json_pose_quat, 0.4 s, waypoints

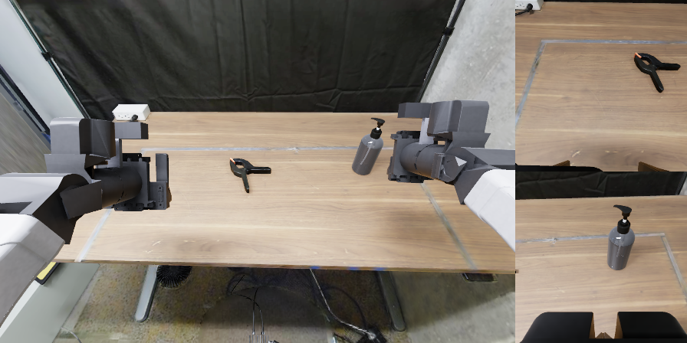R 419 -280 230, 80 -5 -60, -6 -100 0, 0. L 334 247 240, 74 1 -67, 1 -100 0, 73. Camera 32 13 638, 69 2 -72, 2 -100 -2
{"right": {"position": [0.419, -0.280, 0.230], "rotation": [0.015, 0.893, -0.026, 0.449], "gripper": 0.000}, "left": {"position": [0.334, 0.247, 0.240], "rotation": [0.002, -0.914, -0.002, -0.406], "gripper": 0.073}}

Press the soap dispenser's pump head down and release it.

{"right": {"position": [0.572, -0.333, 0.250], "rotation": [0.039, 0.813, -0.059, 0.578]}}
